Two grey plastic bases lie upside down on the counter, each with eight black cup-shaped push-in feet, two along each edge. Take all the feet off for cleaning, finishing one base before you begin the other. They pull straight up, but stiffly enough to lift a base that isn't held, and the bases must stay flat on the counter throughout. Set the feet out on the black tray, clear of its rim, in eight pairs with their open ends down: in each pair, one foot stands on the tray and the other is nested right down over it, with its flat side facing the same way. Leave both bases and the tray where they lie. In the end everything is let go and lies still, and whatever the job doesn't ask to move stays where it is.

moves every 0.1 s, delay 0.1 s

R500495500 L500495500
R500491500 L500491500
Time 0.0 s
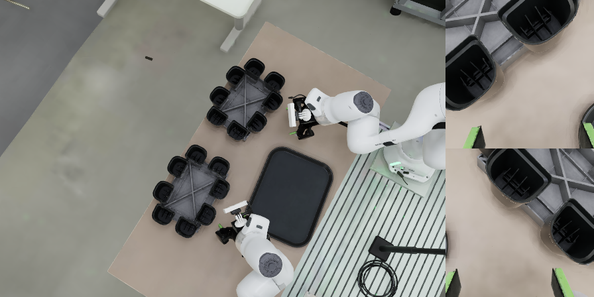C577 R561854358450586508487484598088e691744339 L506857268469586540589511544088e585746164

R500481500 L500482500
R501476500 L501476499
R490477496499502499489 L496477503500498497460
R480483491498505499489 L492481507499497493460
R463490486498508499492 L486488514499495489460
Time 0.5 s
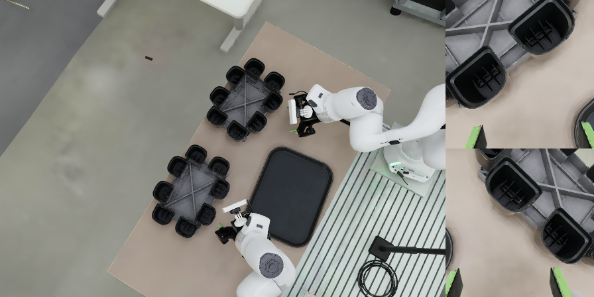C577 R558844357450586508489485598081e694744338 L505848268471587539588509546080e588746160

R456493485498510499500 L483489518499494487460
R448495482498511499500 L480493521500493486460
R444497479497512498500 L478495523500492484460
R439500477497514498500 L476498525500491482460
R435502477497515498500 L475498526499491481467
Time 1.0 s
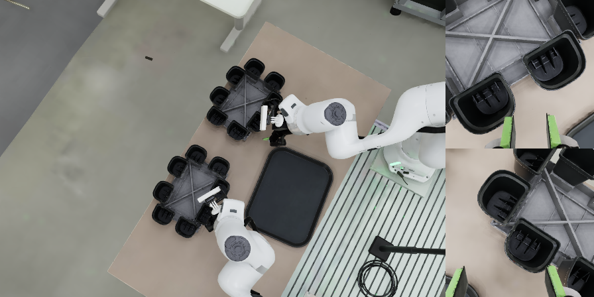C577 R534842347454588512508490599077e674746339 L496844278488593536581488558028e577746171

R434503477497515499500 L475499526499491482478
R435504477496514499500 L475500525499491482488
R438504477497513499500 L475501524500492482500
R440504479498513498500 L475501523500492483500
R446504480498512499500 L478501522500492485500
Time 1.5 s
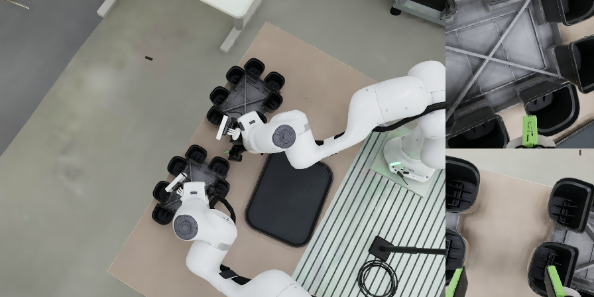C577 R503844334459590517532497595077e643758345 L484845290513593535562465570001e561753189

R450504482498511499500 L482502520499493486500
R462503488498509499500 L486501515500495489500
R469502490499507499500 L487501512500496492500
R484500495499503500500 L494499506500498496500
R494499499 L499499502
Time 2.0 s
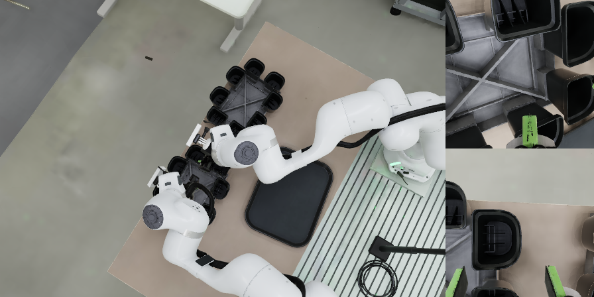C577 R483847326464591519547500588077e624775341 L476846298527589537546455576001e550762199

R501499503
R501499502
hold
hold
hold
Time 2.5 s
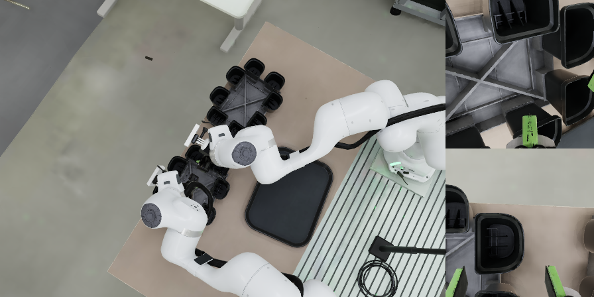C577 R482847326464591519547500588077e623777340 L476846298528589537546454576001e549762200

hold
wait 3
R497501496 L497499497
R495502492 L494499493
R492508494 L495505494
R492514500 L498512498
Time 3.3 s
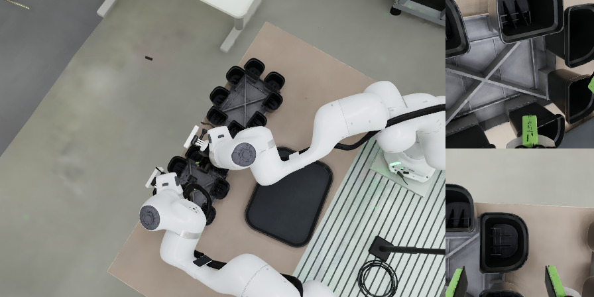C577 R481847325464591519546500589077e622778340 L474846296528589537546454576001e548762200

R490521506 L501524502
R489524506 L499530503
R489524505 L499535502
R489521504 L499536502
R491515503 L500533502
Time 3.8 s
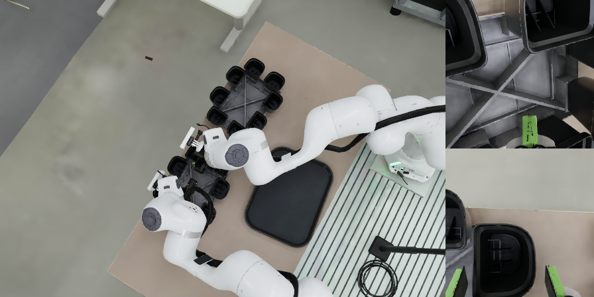C577 R477858327464591519547500588077e618784340 L474859296528589536546455577001e547765202

R493512502 L499529502
R495506501 L499519502
R497503500 L499514501
L499509501
L499507501
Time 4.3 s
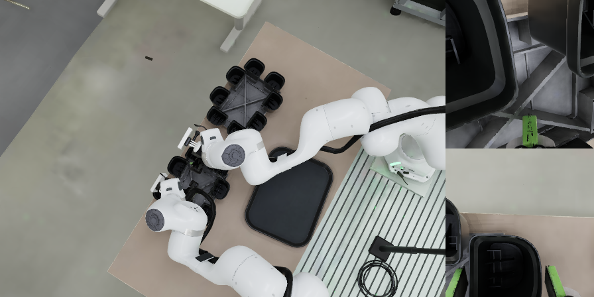C577 R475863328464591519547500588077e615788340 L474871296528589536546455577001e544768204

L500507501
L500508500
R499501500501500500460 L500511499
R499500500501500500460 L500514498
R500500500500500500460 L500513499
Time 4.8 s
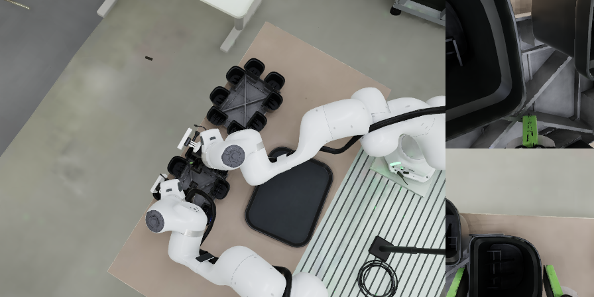C577 R475863328464591520547500588069e615789339 L474872296528589537546454576000e544768204

R500500501500500500460 L500513499
R500500500500500500460 L500513499
R500500500500500500460 L500513499
R500500500500500500460 L500513499
L500513499
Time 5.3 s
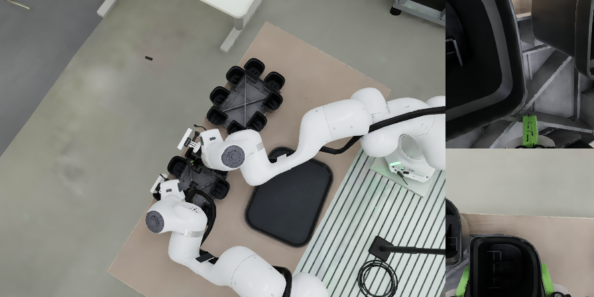C577 R475863328464591520547499588062e615789339 L474872296528588537546454576000e544768204

L500513499
L500513499
R500498500 L500513499
R499496500 L500513499
R499494500 L500513499
R499492500 L500513499
R499490500 L500513499
R499487500 L500513499
R500485500 L500513499
R500485500 L500513499
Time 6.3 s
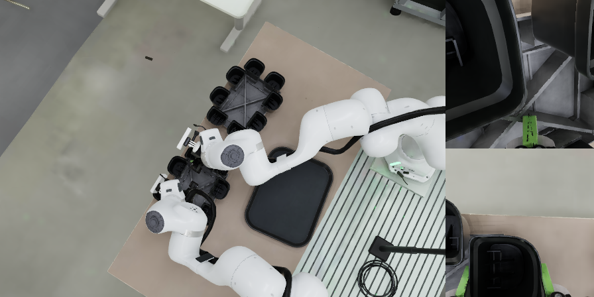C577 R475861328464591520547499588062e615789339 L474872296528588537546454576000e544768204

R500480500 L500513498
R501478500 L500513498
R502475499 L500506500
R501469499 L500498501
R506468501494501501490 L500486501
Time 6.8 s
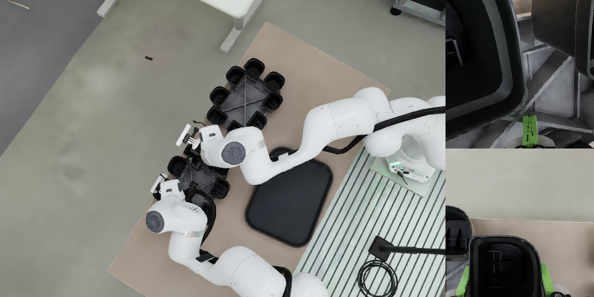C577 R474850328463591520547500588062e617785340 L474872296528589537546454576000e544767204

R512471503489502504490 L500474501
R519478510482502507490 L504466504504499497540
R524481511478503509490 L508468508508498493540
R528484511474503510490 L513471514514497488540
R530486511472503511490 L516470518517497486540
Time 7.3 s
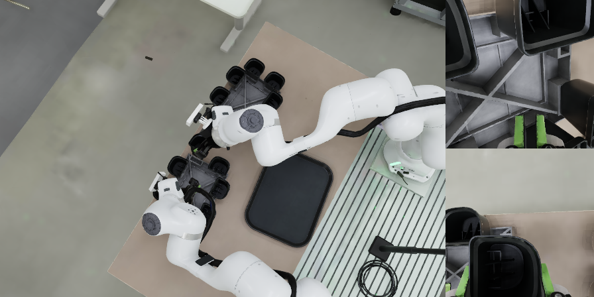C577 R481836332454589497550529581062e629770349 L477858299533584544541445573019e546765200

R533488512469503513490 L520467522520496484540
R535489513468504513490 L523468524520496483538
R532492511471503512490 L525469527522496482528
R521493506482501509490 L514483516513498490518
R519494506482502509490 L513483516514497489509
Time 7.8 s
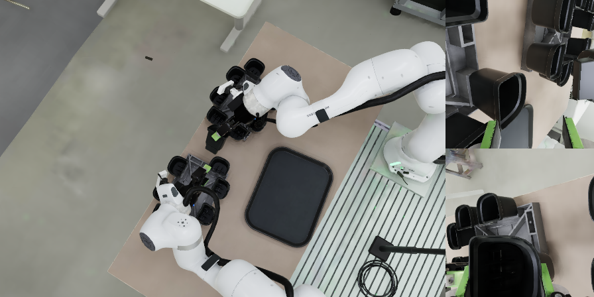C577 R496830339436566460545574551062e648759366 L487842310548552570516416551067e544763196

R513495501485502506490 L508487512509498493500
R521495509481502510490 L515484519514497489500
R524493511475503511490 L519480525517496486500
R528493512473504513490 L526476532521496483500
R526497514476503511490 L524482531518496485500
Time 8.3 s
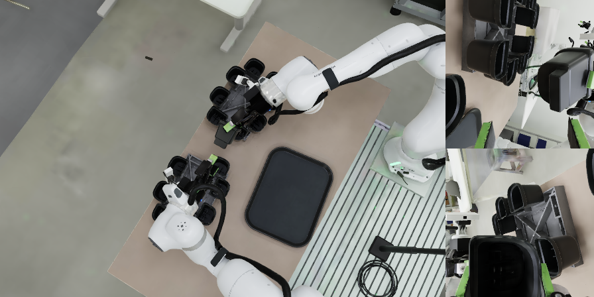C577 R505827343425537445534593517062e658770391 L496832320552522582494404529071e543764196

R518498504482503508490 L521483530514496488500
R513497501486503507490 L519486530511497491500
R508497500493501504490 L517493529506498496500
R504499500 L514498529
R500498498 L511499526
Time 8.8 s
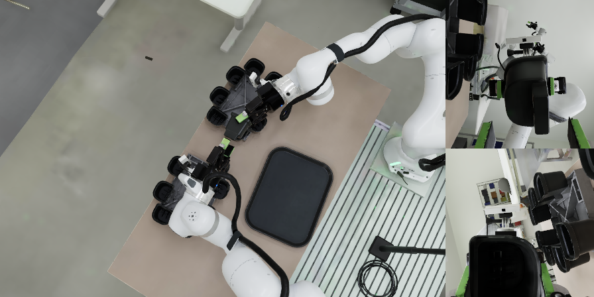C577 R513827347420513441522597490062e666800416 L507826335550497586478403509071e542767200

R499498496 L509498522
L505500514500500500460
L502501509500500500460
L500500505500500499460
L500500503500500499460
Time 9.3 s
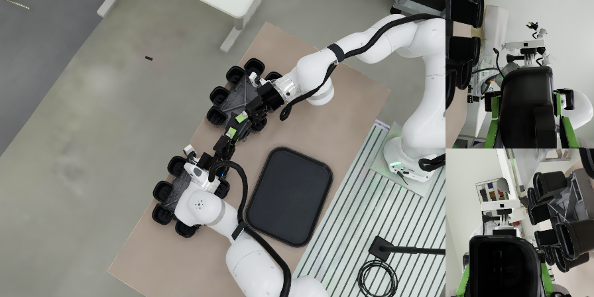C577 R513826347420513441523597491062e666799415 L511826342550497587478403509052e543769204

L500499503501500500460
R501500498 L500498502501500500460
R501500498 L500498502501500500460
R501500498 L500498502500500500460
R501501498 L500498502
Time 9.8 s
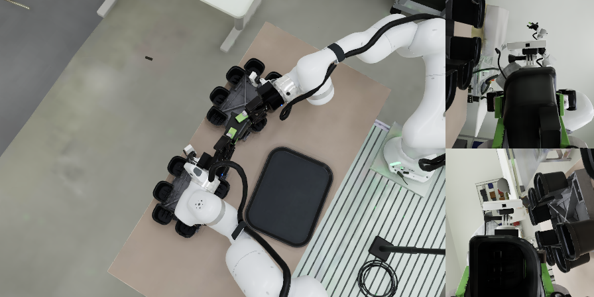C577 R513826347420513441523597491062e666799415 L511826342550497586478403509045e542769204

R501501498 L500499502
R501501498 L500499502
R501501498 L500499502
R501501498500500499515 L500499502
R501501498500500499515 L500499502
R502501500500500499515 L499499501
R502500505500500500508 L498500499
R505499514 L494502492
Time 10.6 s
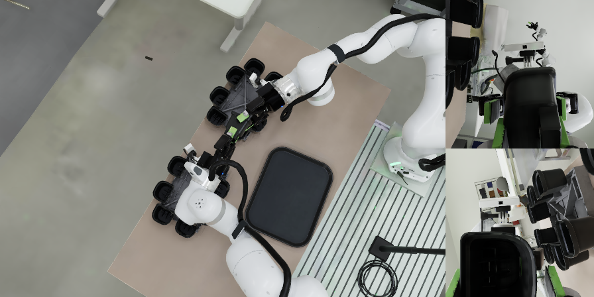C577 R513826346420514441523597491076e667798415 L511825343550497586478403509045e543769204

R509499519 L493502487
R510500517503500499500 L499502478499504506490
R508500511505499497500 L508502473498509512490
R502502503507498495500 L517501467496514518490
R499503502508497494500 L521504464495516521490
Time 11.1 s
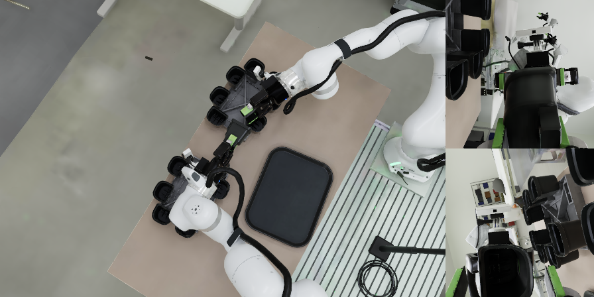C577 R517827352421518441525597495076e672790413 L511826334557505582491401512045e544766200

R498504500509497494500 L528506458494518524490
R497505497511496493500 L532506456494519526490
R494506492513496492500 L536507453494520527490
R492506490514496491500 L537509452494520527490
R490507488514496491500 L540512450493520527490
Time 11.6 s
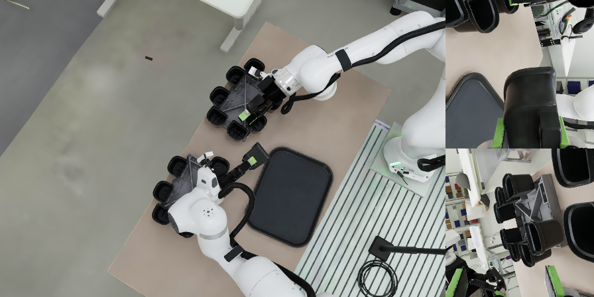C577 R515829349430541442537591519076e668768394 L529829311571545554545412515045e557756191

R490508489515495490500 L541512450494520528490
R489508488516495490500 L542512451494519528490
R489507485517495490500 L541514451494519528490
R488509483517495490500 L539517452494519528490
R488510485517495489500 L538517454494519528490
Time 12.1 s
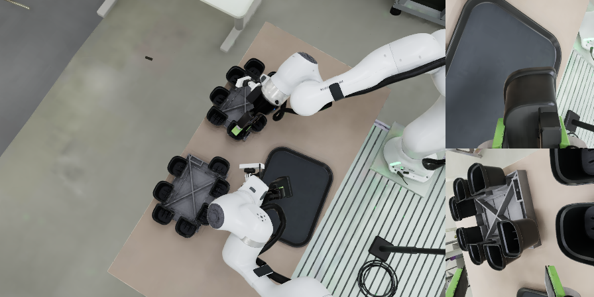C577 R512834341443565450547576545076e659756372 L548834289555579527582443500045e577747177

R486509485517495489500 L535519458494519528490
R487508484517495489500 L533521460494519528490
R486508484517495490500 L528524465495518525490
R486507485517495490500 L524525469496516524490
R485508485516496491500 L517527476496513519490
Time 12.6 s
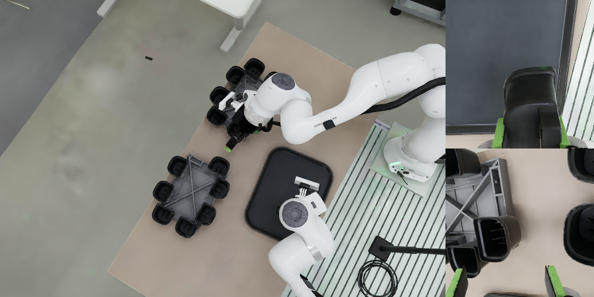C577 R507839331462587468552549570076e647757359 L566844269517598505594485471045e597747160

R486506484516496491500 L513529481497510516490
R486505485515496492500 L504533490498505508490
R486505487515497492500 L499535496
R487505488513497493500 L497531499
R488504488512497493500 L498526501
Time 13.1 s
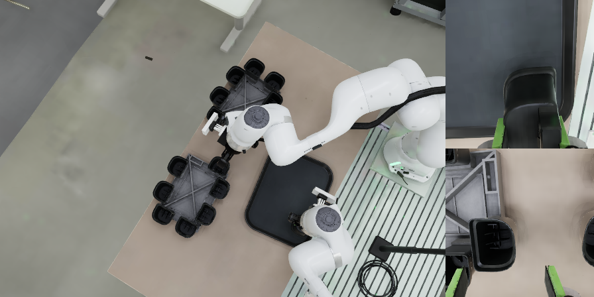C577 R501844322478597490550520584076e633766352 L571860263500600500591500460045e602748157

R489501490510497494500 L499517499
R490501492510498495500 L498512499
R492501494507499496500 L497508499
R494500495506499497500 L498507499
R495498500 L499504498
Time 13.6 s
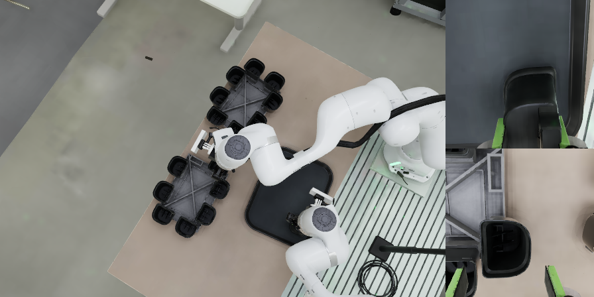C577 R498847316488599505547501588076e623776343 L571867264500600500591500460045e600747161

R497497502 L499504498
R499497503 L499504498
R499497502 L499504498
R499497501 L499504498
R499497501 L499504498
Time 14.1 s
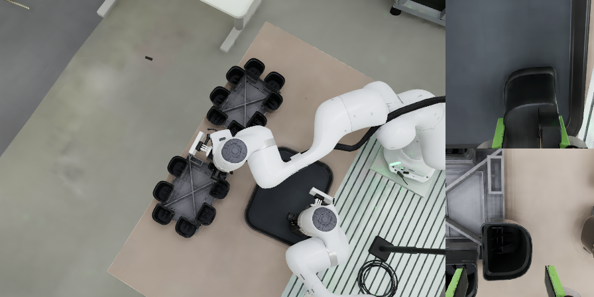C577 R497847316489599507546499589076e621779342 L571867264500600500591500460045e600747161

R500498501 L499504498
L499504498
L499504498
L499504498
L499504498
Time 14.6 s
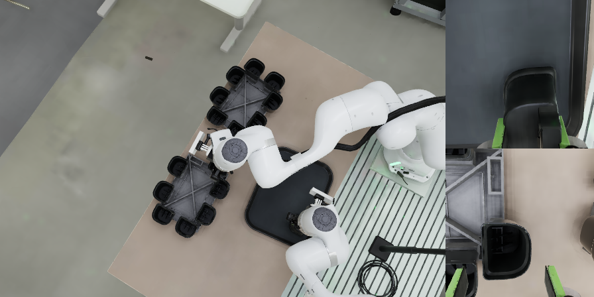C577 R497846316489599507546499589076e621779342 L571867264500600500591500460045e600747161

L499504498
R498506501 L499504498500500500514
R497513502 L499503498500500500513
R496522502 L499500497500500500513
R496527501 L499496498500500500506
R496526501 L499483499
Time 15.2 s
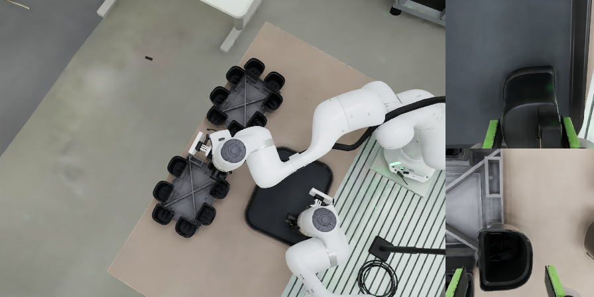C577 R496852317489599507547499589076e620780342 L571867264500600500592501460058e600747160

R496524502 L499474498
R496518501 L500464498
R497514501 L501462498
R498507500 L490468495501497497460
R499504500 L479477492503494495460
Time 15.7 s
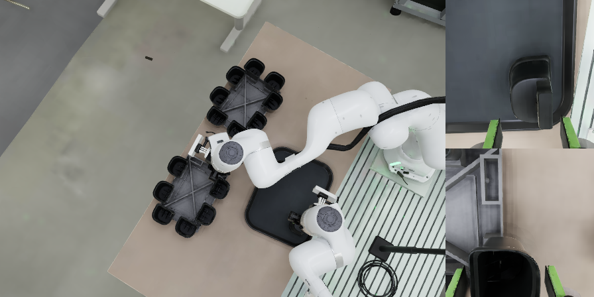C577 R495862317489599507547499589076e619783343 L570852264500600501592501460057e603748155

L463489490505490492460
L458493491506488491460
L450498494506486489466
L446501497506485489477
L440504505505483489487
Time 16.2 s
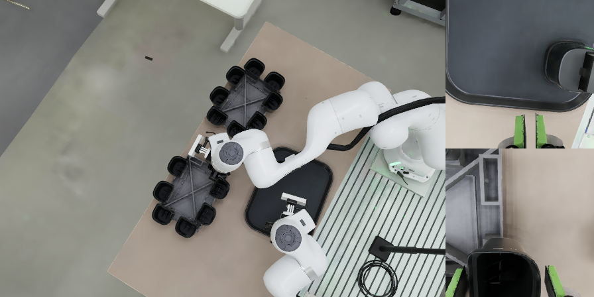C577 R495862317489599507546499589076e619783343 L550847260514598512598489481009e600748154

L438503510505482489500
L436503518503481490500
L436503523502481490500
L438502531500480491500
L439502533499480492500
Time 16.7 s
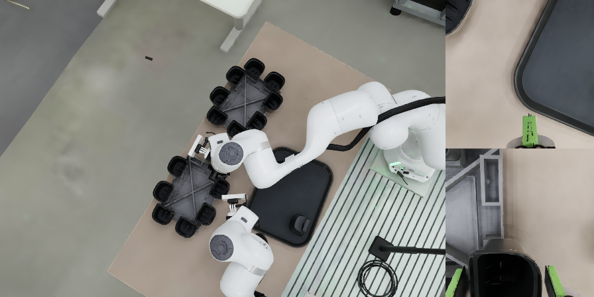C577 R495863317489599507546499589076e618783343 L517850268524594526595471515000e580746171

L442503535497481494500
L444504537496481494500
L447508537495482495500
L448510535494483496500
L456515531494485497500
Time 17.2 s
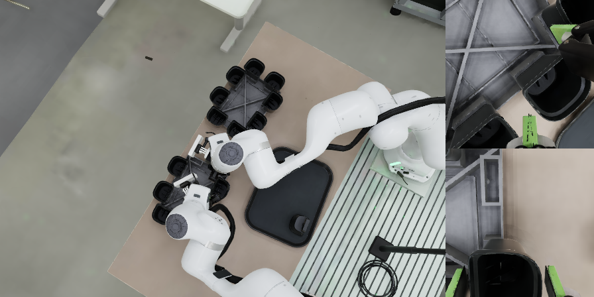C577 R495863317489599507546499589076e618783343 L485854288524593529578464552000e555756192

L461516529494487498500
L470520522495490499500
L476521518495492499500
L488523508497496499500
L496524502
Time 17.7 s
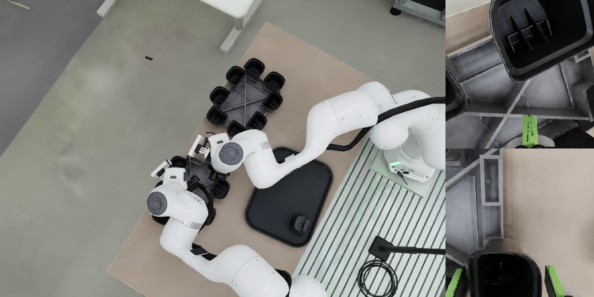C577 R495863317489599507547499589076e618783343 L471864299522594526567466566000e543768203

L500519497
L500513498
L500507499
L500506499
L500506499
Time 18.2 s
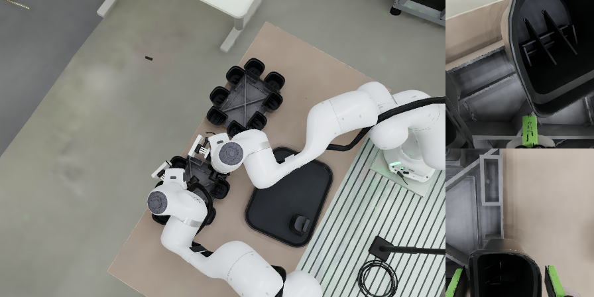C577 R495863317489599507547499589076e618783343 L471872299522594526566466567000e541771205

L501509498
R500500500500500500460 L501512497
R500500500500500500460 L501514496
R500500500500500500460 L501514497
R500500500500500500460 L501514497
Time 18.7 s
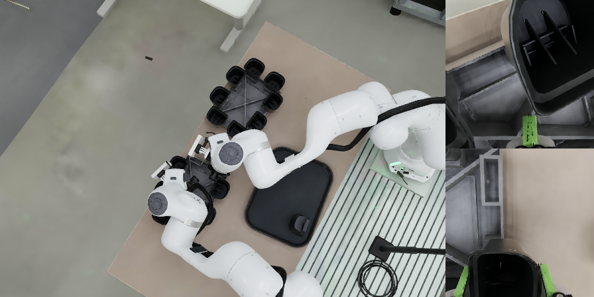C577 R495863317489599507547499589063e618783343 L471872299521594527566466567000e541771205

R499500500500500500460 L501514497
R499500500500500500460 L501514497
R499500500500500501460 L501514497
L501514497
L501514497
